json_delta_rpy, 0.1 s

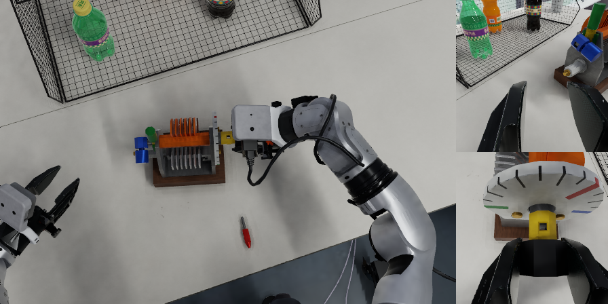R 372 -43 109, 21 68 -70, 98 -12 18, 32. L 347 231 125, 72 -66 -20, -68 -74 0, 33. Camera 87 22 917, 31 -5 -95, -17 -99 0

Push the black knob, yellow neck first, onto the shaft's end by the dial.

{"right": {"grip": 0.00}}
